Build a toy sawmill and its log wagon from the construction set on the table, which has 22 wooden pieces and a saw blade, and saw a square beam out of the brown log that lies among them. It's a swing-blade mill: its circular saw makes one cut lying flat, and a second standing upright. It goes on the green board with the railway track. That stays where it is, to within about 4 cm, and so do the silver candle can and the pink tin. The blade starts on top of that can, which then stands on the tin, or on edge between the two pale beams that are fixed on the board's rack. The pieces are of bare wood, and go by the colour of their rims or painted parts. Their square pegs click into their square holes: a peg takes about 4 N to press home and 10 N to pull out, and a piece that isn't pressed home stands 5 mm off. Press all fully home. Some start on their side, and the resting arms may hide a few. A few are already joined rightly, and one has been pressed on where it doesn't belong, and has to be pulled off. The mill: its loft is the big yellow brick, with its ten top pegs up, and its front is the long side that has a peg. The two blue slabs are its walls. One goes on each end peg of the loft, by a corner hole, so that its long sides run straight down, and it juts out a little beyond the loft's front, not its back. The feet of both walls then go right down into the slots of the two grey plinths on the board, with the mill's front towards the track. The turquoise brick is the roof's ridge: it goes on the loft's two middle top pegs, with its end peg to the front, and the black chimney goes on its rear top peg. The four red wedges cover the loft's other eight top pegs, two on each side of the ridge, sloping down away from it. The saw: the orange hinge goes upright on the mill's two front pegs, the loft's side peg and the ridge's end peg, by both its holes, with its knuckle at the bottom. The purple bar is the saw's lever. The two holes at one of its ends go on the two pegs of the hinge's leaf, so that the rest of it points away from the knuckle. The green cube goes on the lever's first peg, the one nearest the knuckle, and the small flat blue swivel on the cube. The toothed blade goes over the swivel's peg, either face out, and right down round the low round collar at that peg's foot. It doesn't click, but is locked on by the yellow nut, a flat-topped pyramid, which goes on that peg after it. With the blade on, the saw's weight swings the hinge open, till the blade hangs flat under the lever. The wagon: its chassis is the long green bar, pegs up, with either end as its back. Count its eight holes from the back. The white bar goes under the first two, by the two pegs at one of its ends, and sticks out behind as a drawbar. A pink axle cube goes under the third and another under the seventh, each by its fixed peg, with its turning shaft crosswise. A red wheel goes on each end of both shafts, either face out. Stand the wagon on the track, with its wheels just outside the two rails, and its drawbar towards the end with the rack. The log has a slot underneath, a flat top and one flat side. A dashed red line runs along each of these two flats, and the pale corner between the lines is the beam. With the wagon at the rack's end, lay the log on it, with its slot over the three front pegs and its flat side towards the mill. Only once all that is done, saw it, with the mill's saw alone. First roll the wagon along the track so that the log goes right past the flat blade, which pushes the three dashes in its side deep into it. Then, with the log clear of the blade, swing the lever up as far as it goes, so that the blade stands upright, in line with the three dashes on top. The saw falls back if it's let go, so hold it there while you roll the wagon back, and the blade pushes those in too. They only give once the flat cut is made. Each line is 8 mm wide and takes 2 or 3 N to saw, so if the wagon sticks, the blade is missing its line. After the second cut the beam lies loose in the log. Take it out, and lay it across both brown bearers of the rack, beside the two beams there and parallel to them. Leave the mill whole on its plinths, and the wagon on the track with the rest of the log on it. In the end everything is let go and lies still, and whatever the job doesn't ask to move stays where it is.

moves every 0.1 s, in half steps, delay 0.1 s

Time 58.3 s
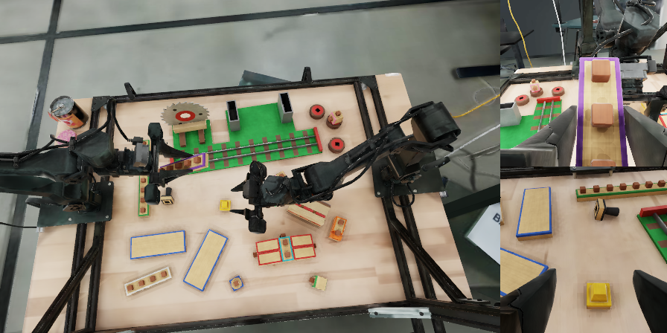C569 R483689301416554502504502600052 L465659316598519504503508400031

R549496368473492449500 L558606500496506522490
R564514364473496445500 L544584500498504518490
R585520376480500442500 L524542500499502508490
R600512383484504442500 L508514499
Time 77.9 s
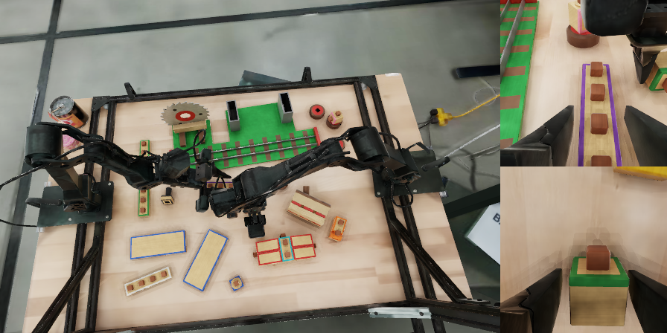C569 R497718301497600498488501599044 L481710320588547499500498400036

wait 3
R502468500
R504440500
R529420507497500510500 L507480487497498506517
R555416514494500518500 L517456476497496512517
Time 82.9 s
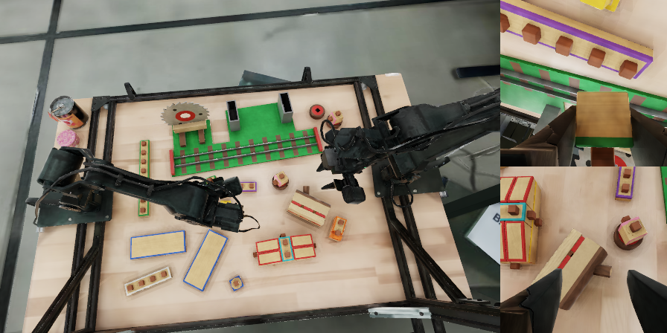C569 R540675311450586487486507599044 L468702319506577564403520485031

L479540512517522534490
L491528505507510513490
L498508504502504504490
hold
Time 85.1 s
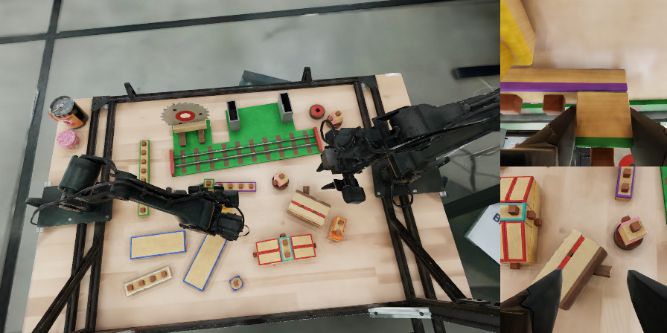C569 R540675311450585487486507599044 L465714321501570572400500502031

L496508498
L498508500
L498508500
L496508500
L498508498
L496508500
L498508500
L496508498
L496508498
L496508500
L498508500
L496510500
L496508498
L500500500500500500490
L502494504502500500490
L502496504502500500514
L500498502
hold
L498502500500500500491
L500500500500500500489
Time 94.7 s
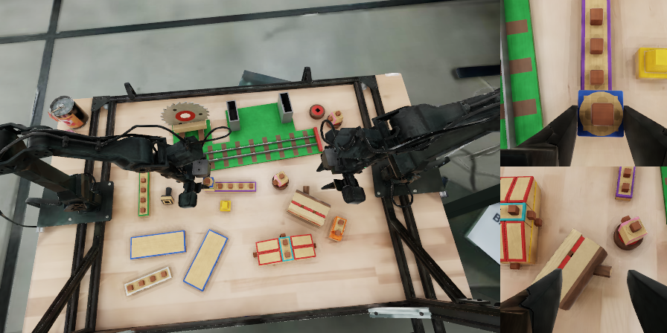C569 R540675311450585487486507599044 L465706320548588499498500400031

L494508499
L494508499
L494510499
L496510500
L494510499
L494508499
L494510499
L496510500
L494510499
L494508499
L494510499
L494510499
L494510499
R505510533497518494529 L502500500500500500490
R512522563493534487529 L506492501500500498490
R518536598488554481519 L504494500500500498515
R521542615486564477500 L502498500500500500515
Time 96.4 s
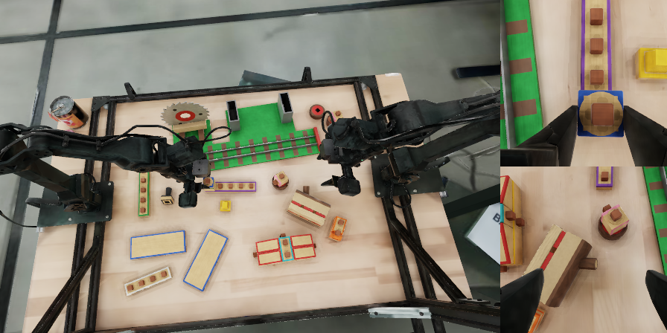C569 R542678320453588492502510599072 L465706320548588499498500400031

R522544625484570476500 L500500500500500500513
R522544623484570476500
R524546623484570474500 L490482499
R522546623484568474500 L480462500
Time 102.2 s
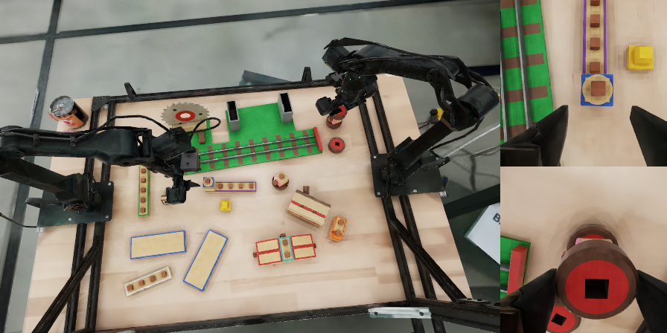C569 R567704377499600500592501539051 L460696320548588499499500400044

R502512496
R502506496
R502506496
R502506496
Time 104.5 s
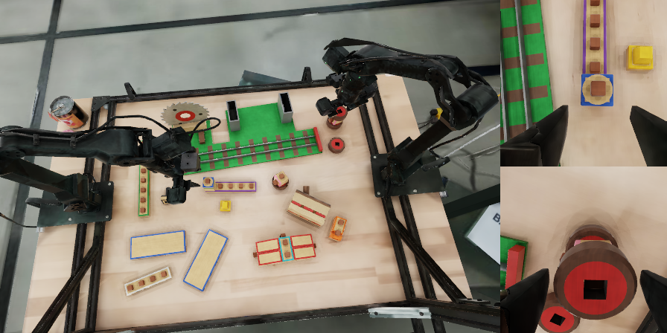C569 R567705377499600499592501539064 L460696320548588499499500400044

hold
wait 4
R500478500
R500458500
R498452476500494500508
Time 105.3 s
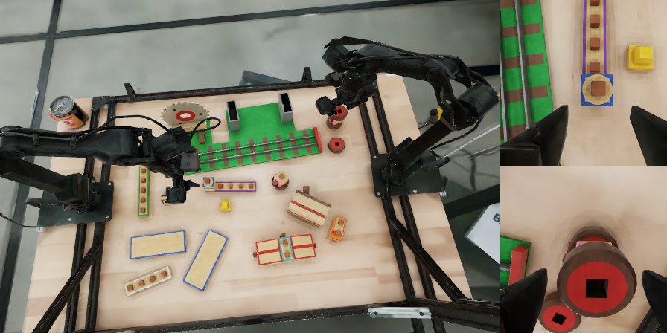C569 R567702377499600499592501539065 L460696320548588499499500400044

R499462448500488500508
R498492436500486500505
R500514440500486498500
R499522448500488498500
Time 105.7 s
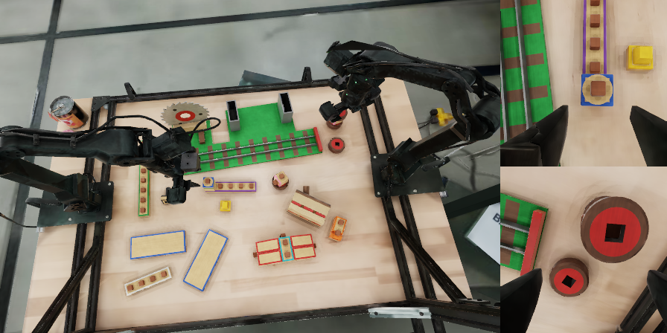C569 R567697368499600499589501546073 L460696320548588499499500400044

R498516460500492500500
R499512470500494500500
R500510476
R500508480500494500500
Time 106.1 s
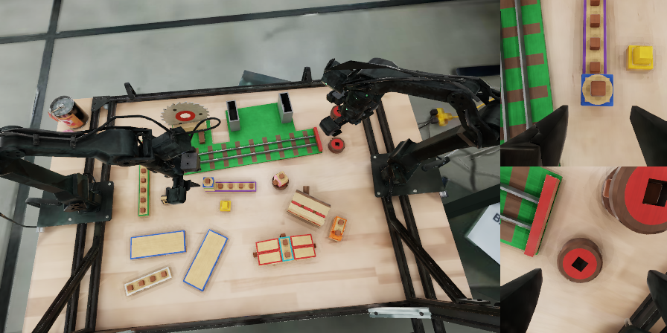C569 R567700360500600499586501551073 L460696320548588499499500400044

R500508484
R499506486
R499504488500498500500
R501504490
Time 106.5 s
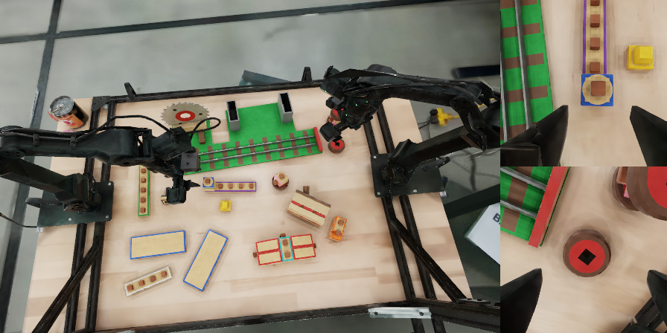C569 R567701357500600499585501553073 L460696320548588499499500400044

R501506490
R499504490500498500500
R501504490
R500502496
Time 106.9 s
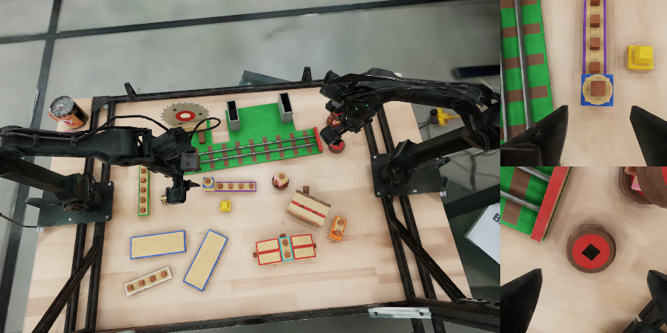C569 R566702355500600499584501555073 L460696320548588499499500400044

hold
hold
hold
R500528500500518500500
R500556500500538500500
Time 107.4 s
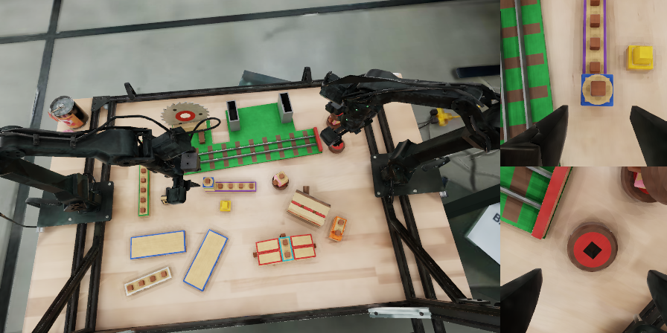C569 R566703354500600499584501554073 L460696320548588499499500400044

R502568500500534500492
R502564500500522500492
R500550502500508500495
R500538500
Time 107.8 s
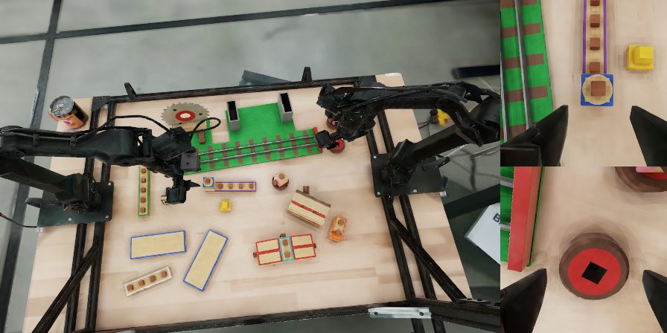C569 R567714354500600499593501537066 L460696320548588499499500400044

R500520500500500500460
R502508498500500500460
R500500500500500500460
R502500500500500498460
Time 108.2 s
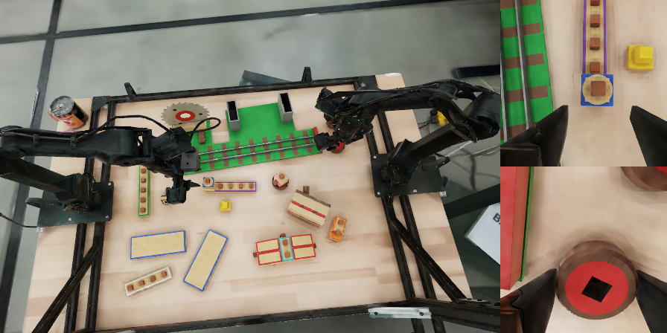C569 R566718354500600499594501535052 L460696320548588499499500400044

R502500500500500500460
R500500500500500500460
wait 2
R496472498500498500490
R492442495500496500490
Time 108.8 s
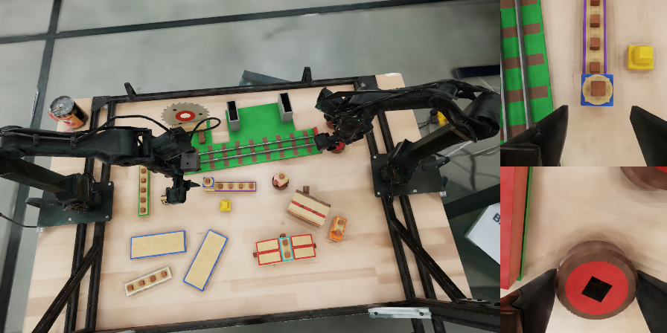C569 R566718355500600499593500535052 L460696320548588499499500400044

R453434469500476500490
R415444443500456500490
R393450429502446502490
R391452427502446502490
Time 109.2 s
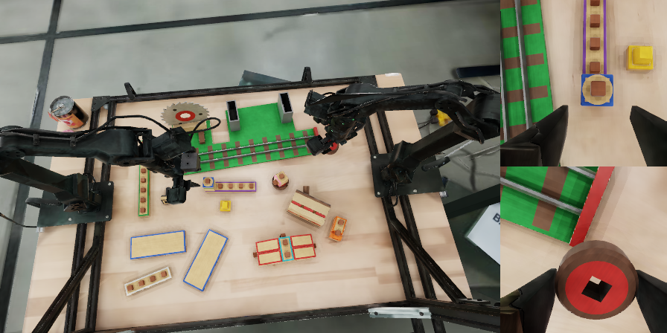C569 R555707347501600499584500554052 L460696320548588499499500400044

R389454427500446500490
R389452427500444500490
R393454427500444500490
R393456427500444502490
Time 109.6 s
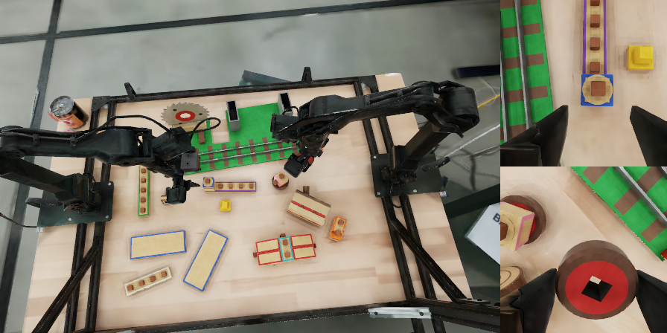C569 R533698333501600500558500581052 L460696320548588499499500400044

R421488448500460500490
R449518467500476500490
R481522486500492500490
R492506495
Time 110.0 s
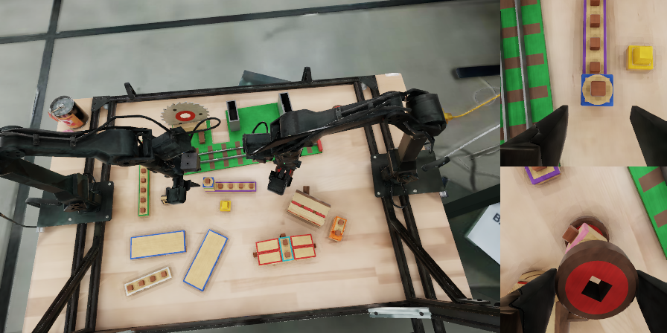C569 R520697324501600500537500593052 L460696320548588499499500400044

hold
hold
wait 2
R498514500
R498526500498498500490
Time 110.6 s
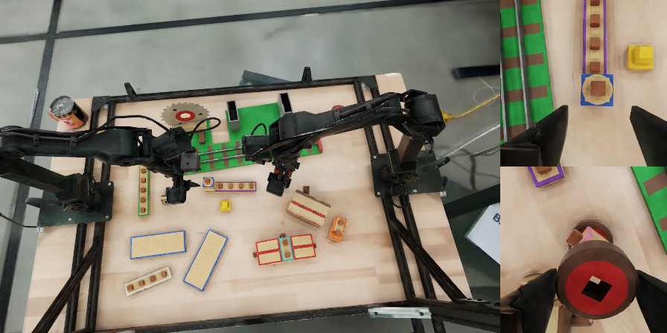C569 R519697324501600500536500593052 L460696320548588499499500400044

R500522500
R500518502
R500518500
R500514500
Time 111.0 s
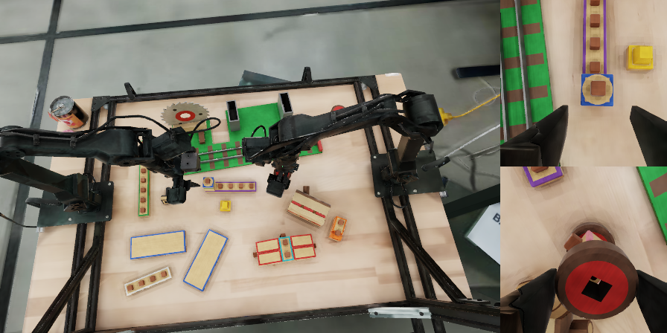C569 R519701324500600499536501593052 L460696320548588499499500400044

R502510500
R502514500
R504516500500500496490
R506518501
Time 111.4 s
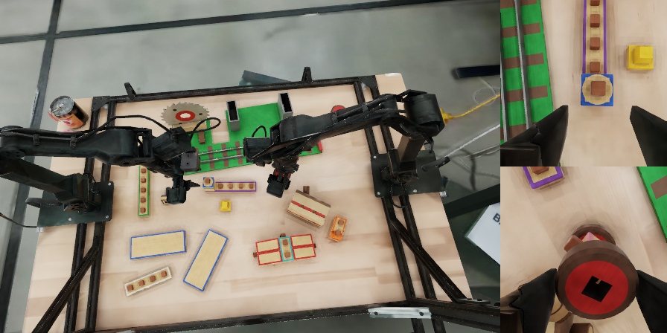C569 R519702324499600499536502593052 L460696320548588499499500400044

R506520501
R506524499501500494490
R506520499
R506516501
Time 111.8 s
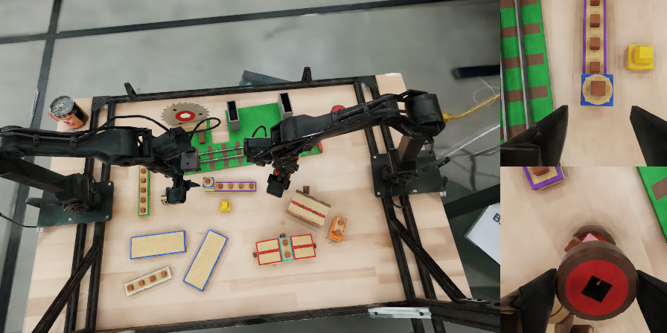C569 R519702324498600499536502593052 L460696320548588499499500400044

R506514501
R506514501
R506514501
R506512501
R504512500
R504512500
R506514501
R506512499
R506514501
R506512501
R506512501
R504512498
R504512500
R506514501
R506512501
R504502500502500500490
R500492498503500506490
R504502498
R504514498500500498490
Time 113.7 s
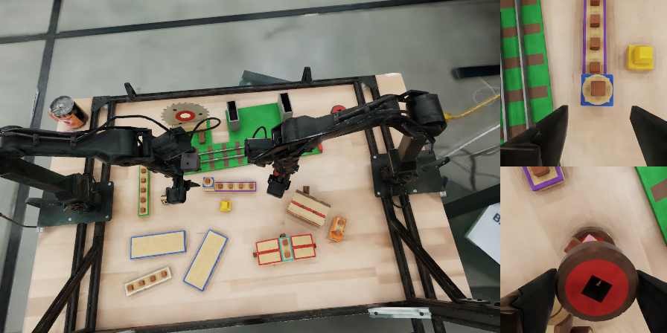C569 R519702324496600501535501594052 L460696320548588499499500400044

R506518501
R508522499501500494490
R510522501501500494490
R508522499501500494490
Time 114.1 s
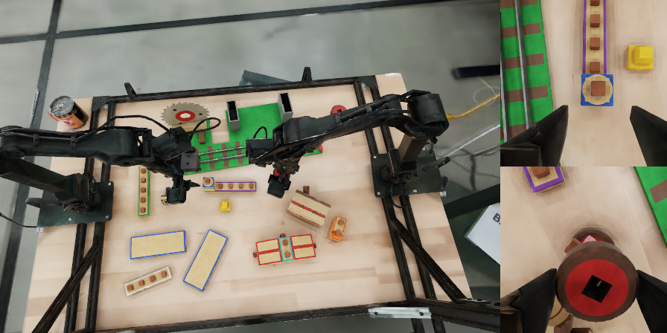C569 R519702324495600501535501594052 L460696320548588499499500400044

R508520501499500494490
R506514501
R506514501
R506514499
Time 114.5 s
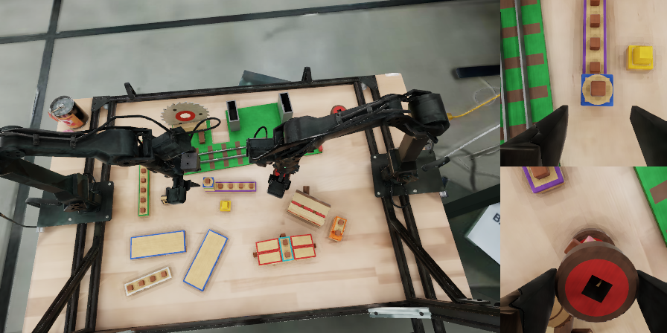C569 R519702324495600500535502594052 L460696320548588499499500400044

R506514499
R506514499
R506514499
R506512499
R506514499
R506514499
R508514499
R506514499
R506514499
R508514501
R506514499
R506502499502500498490
R502490498502500502490
R502484498502500504490
R504484498502500504490
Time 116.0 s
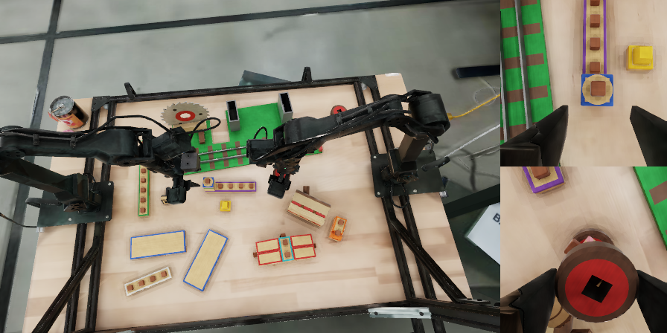C569 R519702324494600501535501594052 L460696320548588499499500400044

R502474498
R500466500
R498478500
R500492500
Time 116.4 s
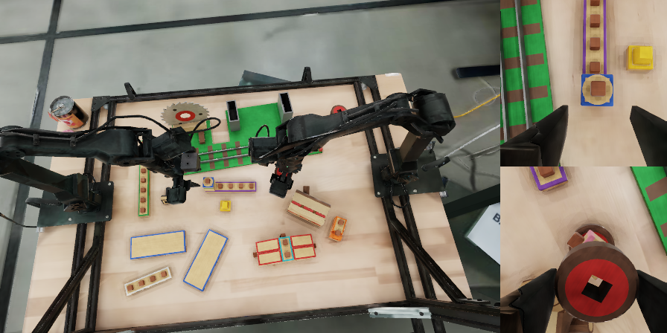C569 R519698324494600501535501594052 L460696320548588499499500400044

hold
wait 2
R498516502500502502490
R494532503502502504490
R496524502
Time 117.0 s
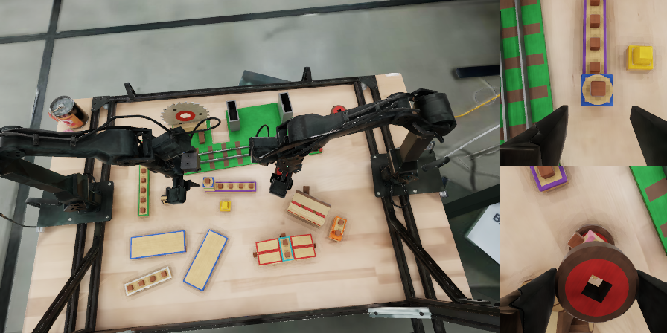C569 R519699324493600501535501594052 L460696320548588499499500400044

R500508502
R500504500
R498506500
R498506502
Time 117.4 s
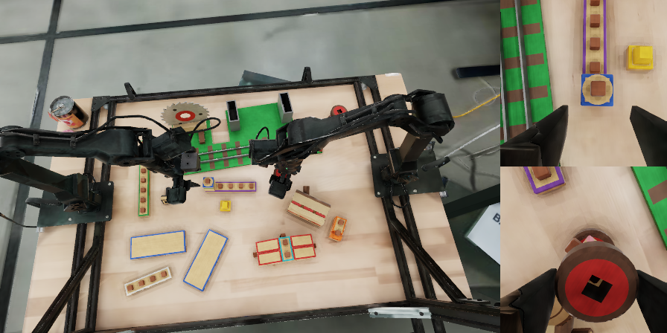C569 R519702324492600502535501594052 L460696320548588499499500400044

R500504504
R498502502
R498500496
R502502496
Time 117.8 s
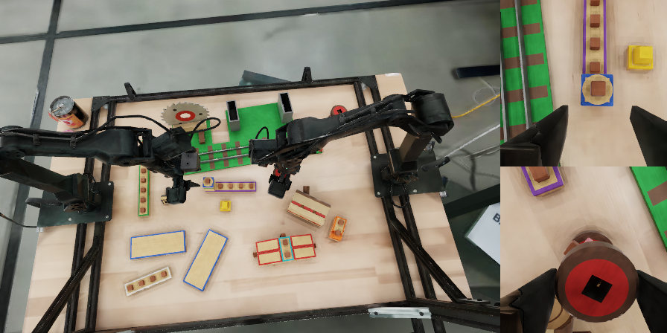C569 R519702325492600502536501593052 L460696320548588499499500400044

R506504497
R506502503
R503504506
R497504506
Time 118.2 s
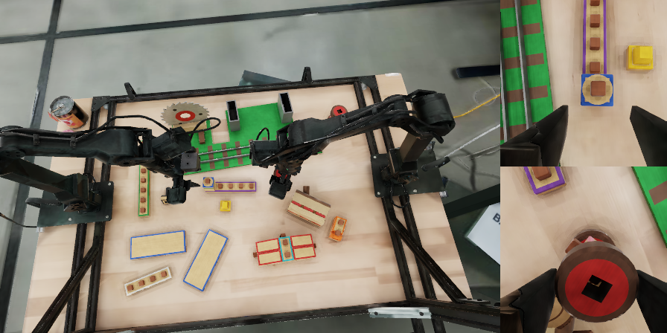C569 R519702324491600502536501593052 L460696320548588499499500400044

R496502504
R500504500
R502504496
R502506498
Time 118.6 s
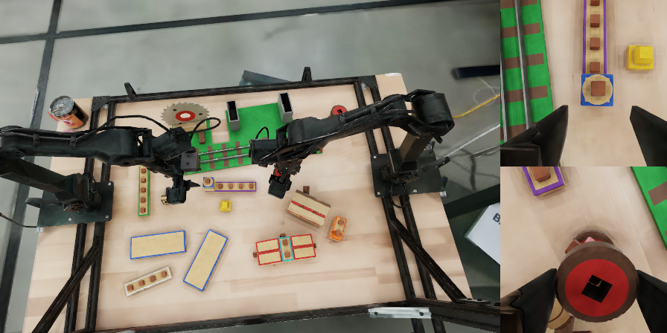C569 R519702324492600502536501593051 L460696320548588499499500400044

R502508500
R504512500
R504516500
R504516498
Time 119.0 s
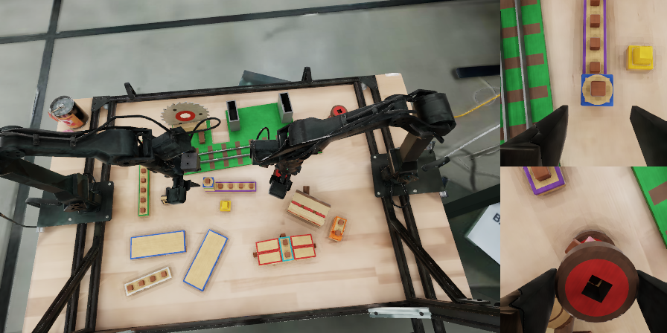C569 R519702324491600502535501594051 L460696320548588499499500400044

R506520501498500496490
R506522501499500494490
R508524499499500494490
R506518501
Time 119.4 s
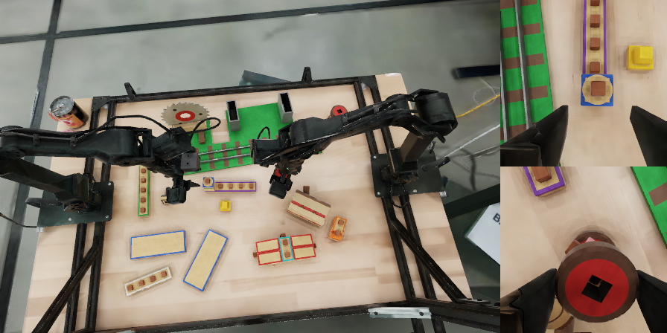C569 R519702324490599502536502593052 L460696320548588499499500400044

R506514501
R506514501
R506514501
R506516501
R506514499
R508514501
R506514501
R506514501
R506514501
R506514501
R506514501
R506512501
R506514501
R506514499
R506514501
R502502500503500490490
R500494500503502486490
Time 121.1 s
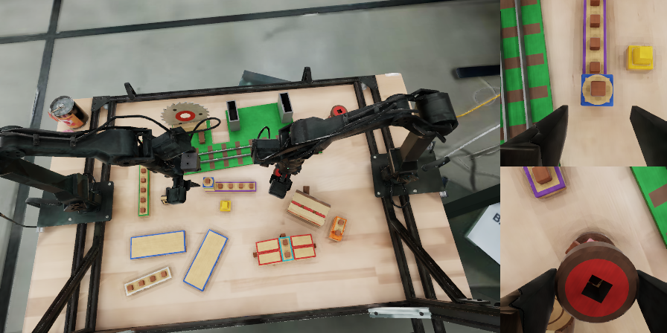C569 R518702324490599502536502593052 L460696320548588499499500400044

R500500500501502488490
R506516499501500492490
R506518499
R508520501
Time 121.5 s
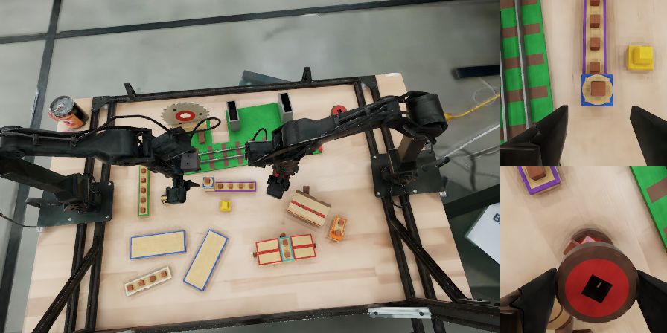C569 R518702324496600504537498593052 L460696320548588499499500400044

R508522501499500494490
R508522501499500492490
R508520499501500494490
R508516499
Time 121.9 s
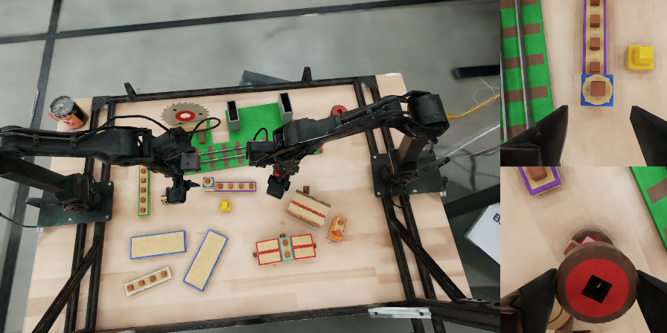C569 R518702325495600503537499593052 L460696320548588499499500400044

R508516499
R504514498
R506514501
R506514501
R506514499
R506514499
R506514501
R508516501499500494490
R506514499
R506516499
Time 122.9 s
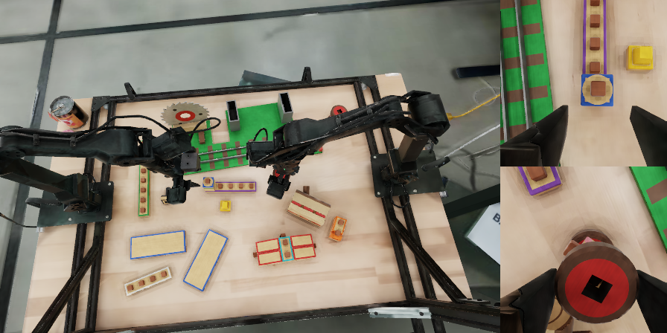C569 R518702325495600503537499593051 L460696320548588499499500400044

R506514501
R508516501
R506510499502498498490
R504504498502496500490
R502498500504496502490
R502498500504496502490
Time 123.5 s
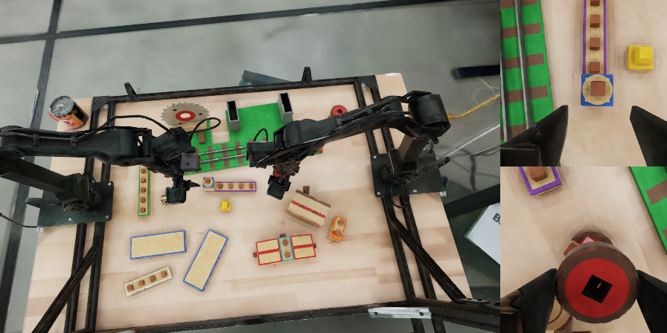C569 R518702324494600504536498593051 L460696320548588499499500400044

R506512501
R506518499500498496490
R508520499
R508518501
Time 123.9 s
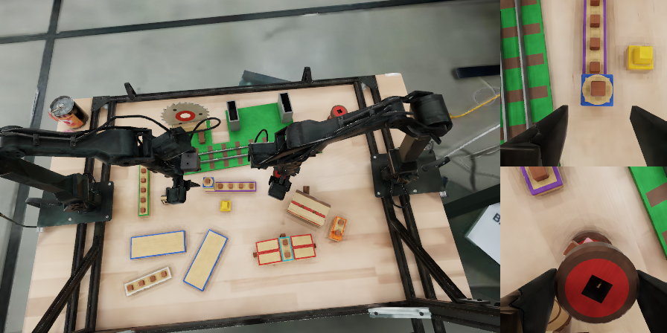C569 R518702324493600506534497594051 L460696320548588499499500400044

R508518501499500494490
R510520501499500494490
R510522499499500492490
R510522499501500492490
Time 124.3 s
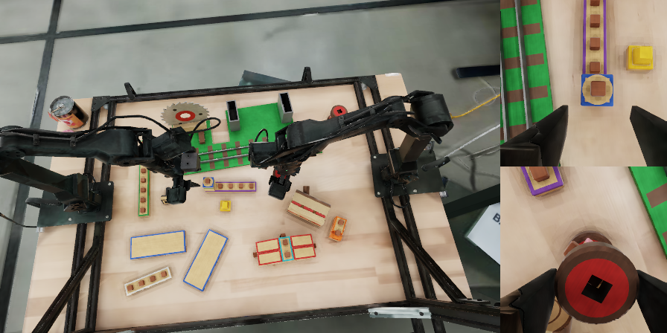C569 R518702324492600505534498594051 L460696320548588499499500400044

R508518499
R508516499
R510516499
R508516499
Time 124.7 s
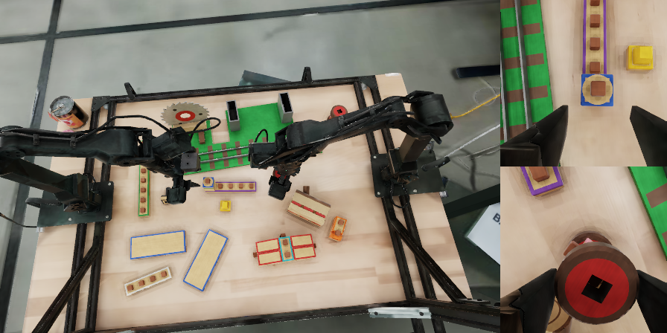C569 R518702324492600505534497594051 L460696320548588499499500400044

R508516499
R508516499
R508518499
R508516499
R508516499
R508516499
R508516499
R508516499
R508516499
R508516501
R506502501498500502490
R506486501497500508490
R504478498497506508490
R502476498497510508490
R502472500498526504490
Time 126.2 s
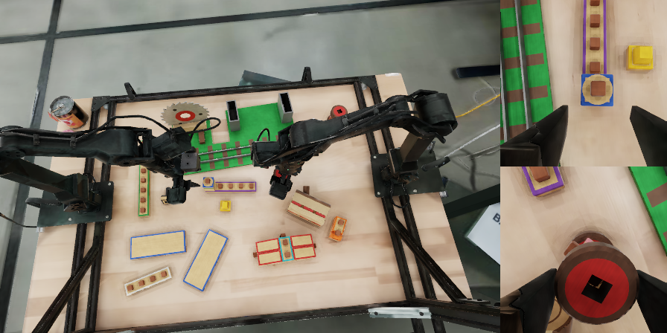C569 R519702324490599504536500593051 L460696320548588499499500400044

R500472500498538502490
R500482500500528500490
R500494500500510500490
hold
